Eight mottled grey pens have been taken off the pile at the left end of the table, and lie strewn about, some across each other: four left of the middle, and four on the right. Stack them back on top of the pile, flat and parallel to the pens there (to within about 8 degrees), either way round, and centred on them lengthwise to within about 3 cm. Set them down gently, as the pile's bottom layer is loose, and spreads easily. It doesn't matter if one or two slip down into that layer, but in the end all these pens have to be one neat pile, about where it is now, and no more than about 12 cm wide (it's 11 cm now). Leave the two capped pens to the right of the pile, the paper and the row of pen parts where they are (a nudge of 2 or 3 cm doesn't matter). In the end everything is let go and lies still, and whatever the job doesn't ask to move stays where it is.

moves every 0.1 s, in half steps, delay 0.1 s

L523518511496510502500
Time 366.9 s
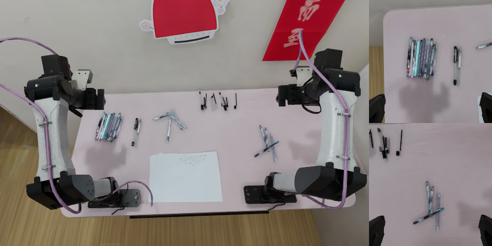C561 R593660362500590543600500501090 L415660362499589547600501499090

L543534522494518504500
L545536524494520504500
L548540532492522506460
L548540536494524508460
L556548539492528508460
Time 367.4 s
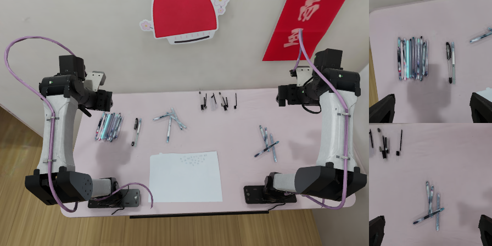C561 R593660362500590543600500501090 L423666364502591542599503487061

L560552539492528508479
L558552541495528510489
L560550541495530510500
L542536532496522508500
L542538532496522508500
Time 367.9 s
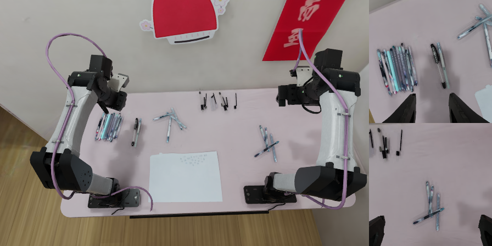C561 R593660362500590543600500501090 L436677371506594534594506468031

L546542532496524508500
L560552535492530508500
L548546530494524506500
L546544530494524506500
L548540532496526506500
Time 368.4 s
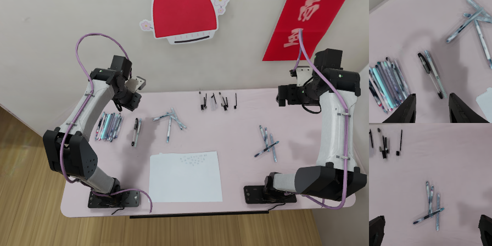C561 R593660362500590543600500501090 L446687376507596527588507453031

L560550535494530508500
L550538531496524506500
L548534536498524506500
L548532538498526506500
L558540543496530506500
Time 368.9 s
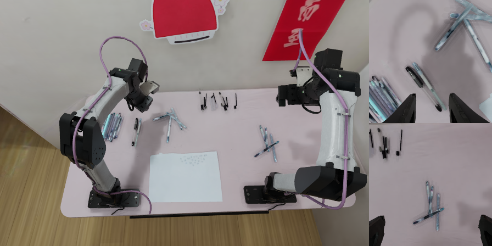C561 R593660362500590543600500501090 L455697380506598520579507439031

L548536532496526504500
L545542528494528506500
L545544528494532506500
L550544529494532506500
L545554522490538507500
